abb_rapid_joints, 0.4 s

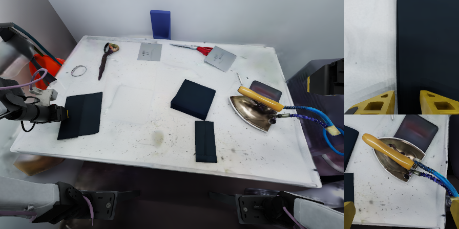R joints -13 77 97 -84 -5 -10, 273 -355 299, 44 -1 -90, -2 -100 1, 94. L joints 35 101 57 -25 9 23, 319 500 27, 38 7 -92, 18 -98 0, 25. Camera 63 12 552, 46 2 -89, 2 -100 -1
T_ROB_R: MoveAbsJ [-12.8,77.4,97.0,-83.8,-4.9,-10.3], vmax, fine, tool0;
T_ROB_R: g_MoveTo 94.2;
T_ROB_L: MoveAbsJ [35.0,100.7,56.5,-24.7,9.4,22.7], vmax, fine, tool0;
T_ROB_L: g_MoveTo 24.7;

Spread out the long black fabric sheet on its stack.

T_ROB_R: g_MoveTo 94.4;
T_ROB_L: MoveAbsJ [35.4,100.4,56.1,-24.1,9.8,22.9], vmax, fine, tool0;
T_ROB_L: g_MoveTo 13.5;
